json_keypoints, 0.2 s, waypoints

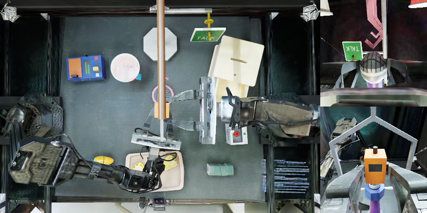R 29 -15 367, 0 100 4, 100 0 1, 32. L 30 -6 198, 99 -17 4, 16 98 7, 36. Camera 19 -3 861, 4 0 -100, 0 -100 0
{"right": {"points": [29.2, -134.9, 362.1, 3.1, -15.1, 366.7, 54.6, -15.0, 367.0]}, "left": {"points": [-88.5, 14.4, 193.5, 34.3, 22.1, 200.3, 25.1, -33.3, 196.5]}}

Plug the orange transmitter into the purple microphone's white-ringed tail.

{"right": {"points": [28.5, -133.9, 348.9, 17.8, -14.0, 350.5, 37.8, -13.9, 350.6]}, "left": {"points": [-88.5, 14.3, 193.5, 31.4, 4.2, 199.1, 28.1, -15.6, 197.6]}}
